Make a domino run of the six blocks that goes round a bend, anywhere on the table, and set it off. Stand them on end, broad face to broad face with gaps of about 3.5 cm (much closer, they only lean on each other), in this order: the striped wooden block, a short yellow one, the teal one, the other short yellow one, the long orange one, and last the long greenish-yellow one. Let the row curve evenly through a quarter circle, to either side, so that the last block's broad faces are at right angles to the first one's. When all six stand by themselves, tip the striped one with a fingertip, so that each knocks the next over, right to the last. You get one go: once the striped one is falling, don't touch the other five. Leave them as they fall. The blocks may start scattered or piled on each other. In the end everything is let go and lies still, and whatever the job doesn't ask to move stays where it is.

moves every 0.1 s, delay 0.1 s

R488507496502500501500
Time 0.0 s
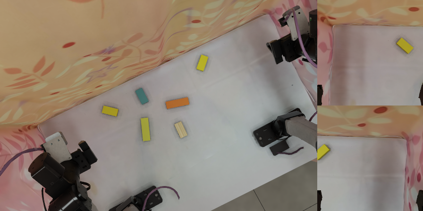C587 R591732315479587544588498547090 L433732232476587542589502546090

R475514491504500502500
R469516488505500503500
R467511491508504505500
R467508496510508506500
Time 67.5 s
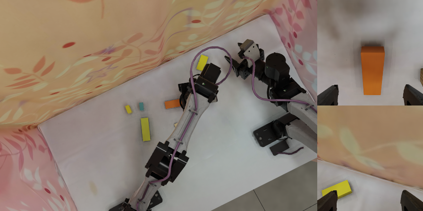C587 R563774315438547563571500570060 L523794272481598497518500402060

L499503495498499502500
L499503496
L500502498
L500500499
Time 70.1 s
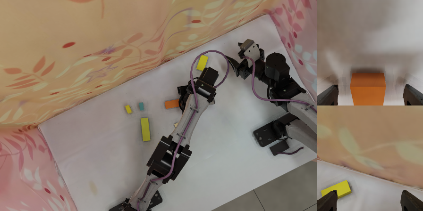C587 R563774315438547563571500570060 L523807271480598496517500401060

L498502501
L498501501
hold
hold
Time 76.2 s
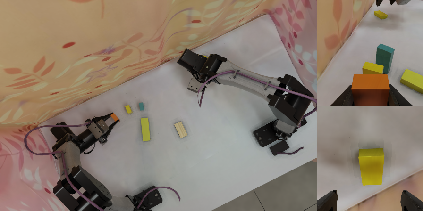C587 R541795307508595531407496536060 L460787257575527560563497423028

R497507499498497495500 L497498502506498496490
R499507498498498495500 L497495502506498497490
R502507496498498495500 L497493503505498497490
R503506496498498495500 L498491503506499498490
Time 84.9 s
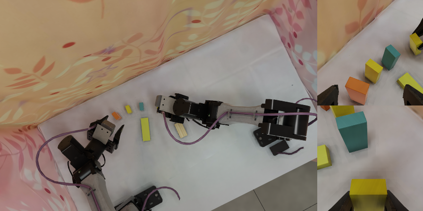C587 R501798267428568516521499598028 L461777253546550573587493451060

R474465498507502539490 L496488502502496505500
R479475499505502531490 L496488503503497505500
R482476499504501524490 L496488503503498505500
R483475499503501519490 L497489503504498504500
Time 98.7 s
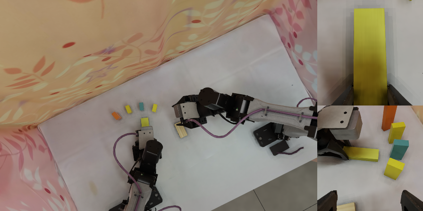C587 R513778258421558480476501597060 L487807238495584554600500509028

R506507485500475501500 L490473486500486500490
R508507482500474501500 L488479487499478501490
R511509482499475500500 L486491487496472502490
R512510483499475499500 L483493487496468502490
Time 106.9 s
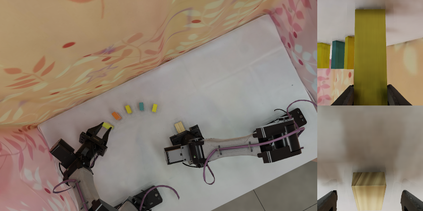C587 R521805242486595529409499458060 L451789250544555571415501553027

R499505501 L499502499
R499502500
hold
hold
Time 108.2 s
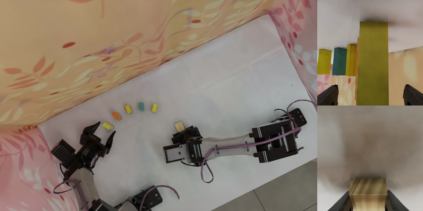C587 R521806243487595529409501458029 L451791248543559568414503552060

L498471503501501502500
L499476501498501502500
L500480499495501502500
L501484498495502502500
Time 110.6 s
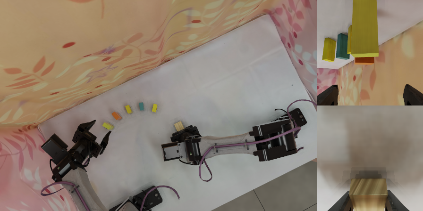C587 R519803243490597523408500460029 L449775250542568560420497560060

R505486498481513492490 L503511484486514504500
R510493496482517491490 L503512482486515505500
R511498495483521491490 L501511482486515506500
R510500495484523492490 L500511483487514506500
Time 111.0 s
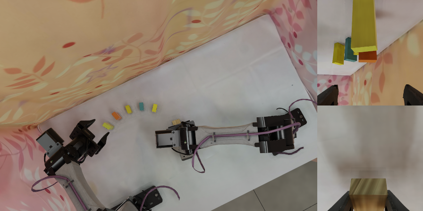C587 R518798244496600507403498474029 L449774248545575548429497571060

R507499496484525494490 L499510484487514506500
R504498496484526496490 L498510484488514506500
R501497496483526497490 L497510485488514507505
R499497496483526498490 L497510485488513507505
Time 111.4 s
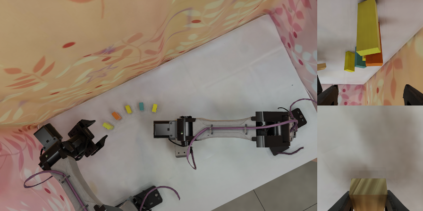C587 R518798245499600494400499498029 L448774246545581538439497579062

R497497497483526500490 L496510485488513507505
R495497497484526501490 L496510485488513507500
R492496497484526503490 L495510485489513507500
R491495497484526505490 L495510485489514507500
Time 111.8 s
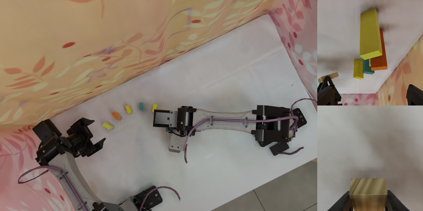C587 R517797246497598483402500521029 L447773245543585530448496585066

R491494498484526507490 L494510485489514508500
R490491499485525508490 L493510486489514508500
R486485500485525511490 L493511485490514508506
R484483501486525513490 L493510485490513508506
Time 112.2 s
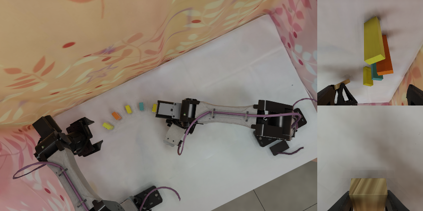C587 R516798248489596472410503544029 L445773244539589521460496592067

R484484502486525514490 L493510485490513509506
R484484503487525514490 L492510486490514509500
R482483503487525515490 L492510486491514509500
R481483504488526516490 L491510486491514509500
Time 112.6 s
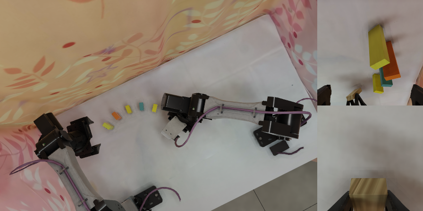C587 R515797250472590467426502567029 L444773242533593514473495596074

R481482505489526517490 L491510486492514510505
R481481506490526518490 L490508488492514510505
R479479508491525519490 L490507488493514510505
R479478509491525520490 L489506488493513511500
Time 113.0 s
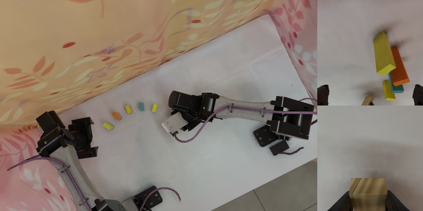C587 R514797251457585469445502583029 L443773241527596508486496599079

R479477511492526521490 L489506488494513511500
R480478512494526522490 L489505488494514512500
R479477514496527522490 L489504489496514512505
R479475515497527523490 L489503489497514513505
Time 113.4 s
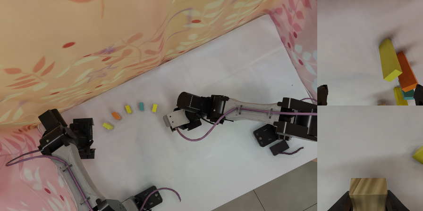C587 R513796253443578475464503593029 L441774240521598503497497600081

R479474515498528524490 L489504489497514513505
R480473513499527524490 L489505489497514513500
R481472513500527525490 L488506490497513512500
R482470515501528525490 L488506490497513512500
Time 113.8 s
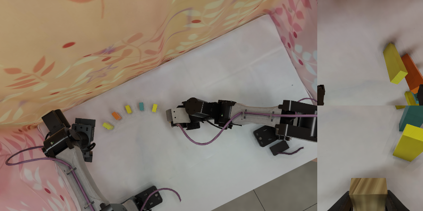C587 R511797256428569492490501600029 L440773238511599502512496599086

R484469516501529526490 L488505491498513513500
R485469516502529526490 L489505492499514513500
R487472516503529525490 L489504493499514513500
R490476517503529524490 L487504494499514513500
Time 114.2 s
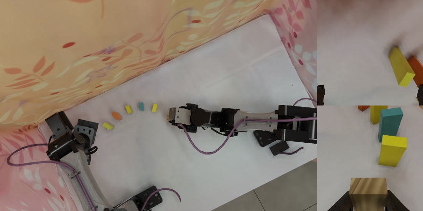C587 R509794257420559509511500599029 L439773237504600503523496597086

R494481517504529522490 L487504494500514513500
R497481517504530522490 L488505494500514513500
R497482514505528521490 L489504493500513513500
R498484511505527520490 L489504494500513512500
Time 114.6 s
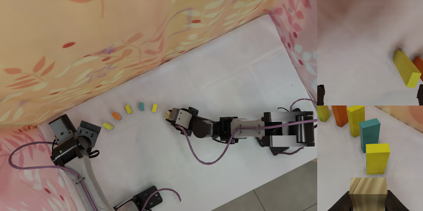C587 R507795259418547533536497593029 L438773236496600506538496593086

R498487510503520517490 L489504494500509510500
R496487510502515514490 L489504494499506509500
R493484509501510513490 L489504494498504507500
R492485506500507512490 L489504494498502506500
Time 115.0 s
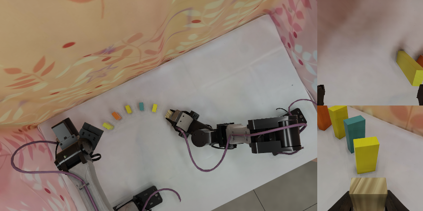C587 R508797260421542545548495588029 L438773235492599509545496589086

R493489503500504511490 L490504493498502506500
R494492501500503509490 L490504492498501506500
R494490501500503509490 L490504492498501506500
R495490500500502508490 L490504493498500505500
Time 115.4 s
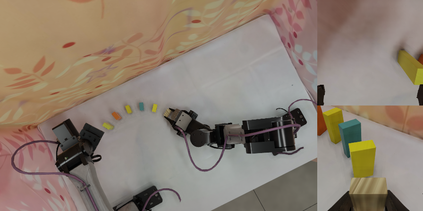C587 R507798261421539548551496586029 L438773234491599510548496588086

R497490500500502507490 L490505494497499505500
R497489500500502507490 L490505494497499505500
R498490500500502506490 L490505494497499505500
R497490500500502506490 L491505494497499504500
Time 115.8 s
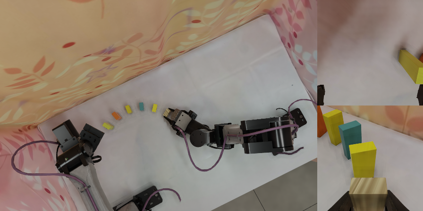C587 R506798261421538548551496586029 L438773234490599509549496587086

R498490500500501506490 L492504495498498504500
R498491501499501505490 L494502497498499503500
R499494501499501504490 L497502499
R500497501
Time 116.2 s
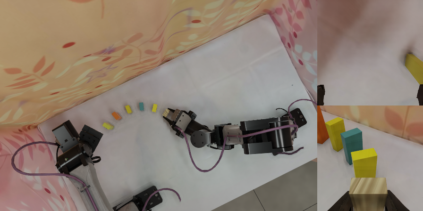C587 R506796261420535549552498586029 L436774233487599507548500588086

hold
hold
hold
R502501500
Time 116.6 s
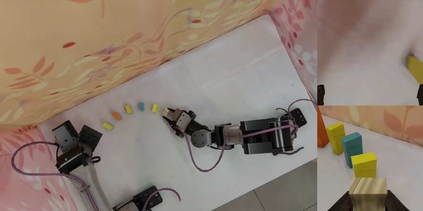C587 R506795261420534549552500585029 L435774233486599507548501588086

R502501500
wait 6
R499503500
R498506500
R498506500
R498509500
R497509500
R497509500
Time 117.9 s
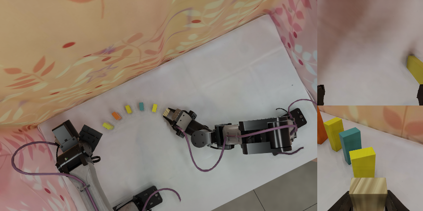C587 R506797261420535549552499585029 L435774233486599507548501588086

R496505500
R496502500
R497502500
R497502500
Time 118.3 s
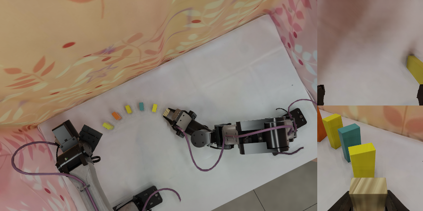C587 R506798261420534550552499585029 L435774233486599507548501588086

R497502500
R497502500
R497502500
R498502500
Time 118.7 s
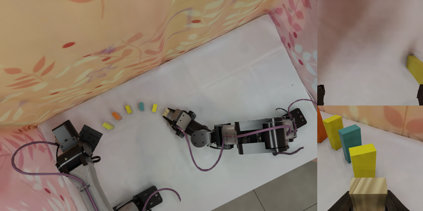C587 R505798261420533550553500585029 L435774233486599507548501588086

R499502500
R500502500
R500502499
R500502499
R501502499
R501502500
R501502500
hold
R501502500
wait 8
R501501500501500499533
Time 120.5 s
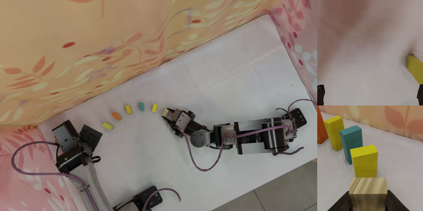C587 R505798261420533549552500585029 L435774233486599507548501588086

R500500500501500499533
R500499500500500499522
R498494500
R500490498501500505500
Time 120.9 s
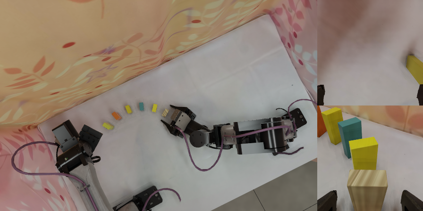C587 R506801261421537549552497586060 L435774233486599507548501588086

R502487496502500508500
R504485496503501510500
R504486495503501510500
R504485496504501511500
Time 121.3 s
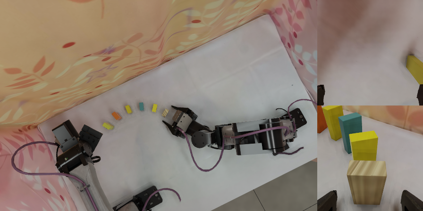C587 R507801260420535549551497586060 L435774233486599507548501588086

R504484497504502513500
R505485498505502513500
R502483499504502512460
R499480500502502511460
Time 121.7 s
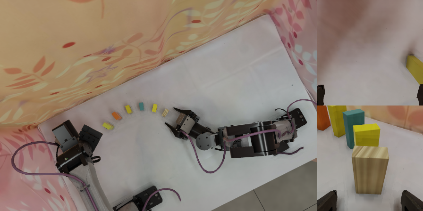C587 R510803258418531549550496586051 L435774233486599507548501588086

R497479501501503510460
R498482501500502508479
R499484501500502507493
R499485501500502507500
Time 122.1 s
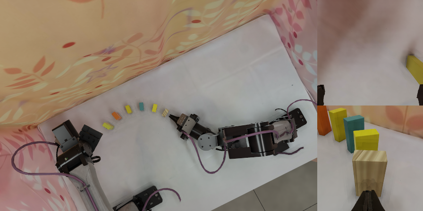C587 R509801258418527550551497586000 L435774233486599507548501588086

R499487500500502506500
R499490500500501504500
R500493500
R500496501
